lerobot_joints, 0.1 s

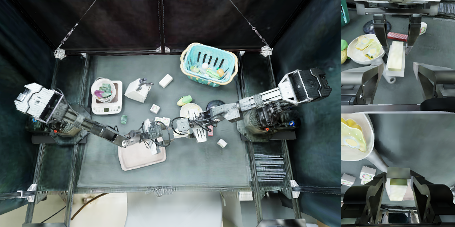R joints 7 -7 45 6 22 -10, -57 -110 73, -10 47 -88, -98 -22 -1, 37. L joints -22 13 30 -75 -33 54, -77 -35 121, 21 -86 -46, -97 -23 -1, 45. Camera -271 -30 1015, 31 -1 -95, -1 -100 0
{"right_j1.pos": 6.7, "right_j2.pos": -6.6, "right_j3.pos": 44.7, "right_j4.pos": 6.1, "right_j5.pos": 22.2, "right_j6.pos": -9.8, "right_grip.pos": 57, "left_j1.pos": -21.7, "left_j2.pos": 13.2, "left_j3.pos": 29.9, "left_j4.pos": -74.7, "left_j5.pos": -33.3, "left_j6.pos": 54.3, "left_grip.pos": 70}

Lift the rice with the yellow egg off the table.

{"right_j1.pos": 6.7, "right_j2.pos": -6.6, "right_j3.pos": 44.7, "right_j4.pos": 6.2, "right_j5.pos": 22.1, "right_j6.pos": -9.9, "right_grip.pos": 0, "left_j1.pos": -20.9, "left_j2.pos": 13.1, "left_j3.pos": 30.4, "left_j4.pos": -72.3, "left_j5.pos": -32.2, "left_j6.pos": 52.9, "left_grip.pos": 68}
